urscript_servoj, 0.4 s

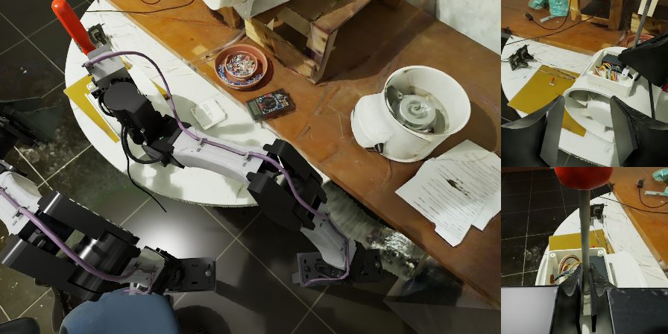R joints 58 127 105 22 25 0, 403 313 252, 83 55 -1, 55 -83 1, 5. L joints 59 89 61 25 83 2, 326 424 282, 91 -41 -1, -41 -91 2, 50. Camera -44 24 798, 38 -2 -92, -5 -100 0
servoj([1.0198, 2.2210, 1.8282, 0.3804, 0.4417, -0.0020]) # right
rq_move(240) # right
servoj([1.0269, 1.5452, 1.0563, 0.4337, 1.4491, 0.0345]) # left
rq_move(108) # left

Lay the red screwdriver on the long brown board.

servoj([1.0312, 2.2344, 1.8517, 0.3642, 0.4885, -0.0052]) # right
rq_move(255) # right
rq_move(107) # left
